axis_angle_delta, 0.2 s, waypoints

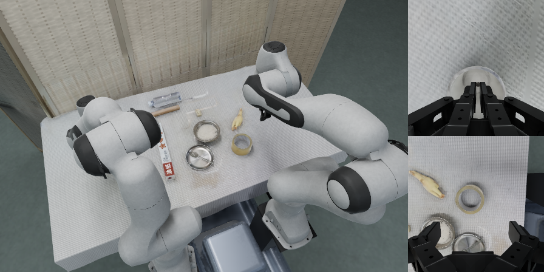R 337 -253 320, 3 -2 -100, -100 2 -4, 85. L 537 367 91, -2 0 -100, -54 84 1, 6. Camera -266 218 1222, 52 -21 -83, -37 -93 0

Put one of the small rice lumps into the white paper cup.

left position: 0.4 0.0 -1.5; rotation: 0.17 -0.98 -0.14 1.1; gripper: 0.0
